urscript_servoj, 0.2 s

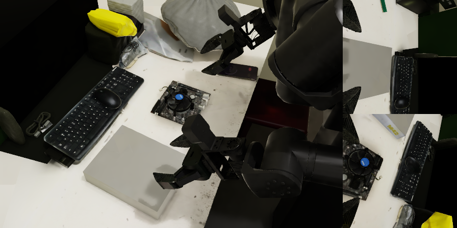R joints 53 -17 -1 -141 -9 33 4, 264 -208 185, 72 21 -66, 27 -96 -1, 95. L joints 59 7 4 -143 4 25 -6, 270 215 220, 81 -14 -57, -16 -99 2, 95. Camera 104 664 971, 18 -62 -76, -96 -28 0
servoj([0.9283, -0.2956, -0.0205, -2.4573, -0.1595, 0.5751, 0.0640]) # right
rq_move(0) # right
servoj([1.0221, 0.1265, 0.0670, -2.5035, 0.0747, 0.4315, -0.0972]) # left
rq_move(0) # left

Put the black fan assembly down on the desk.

servoj([0.7224, -0.4413, 0.0667, -2.3413, -0.1494, 0.7376, 0.1244]) # right
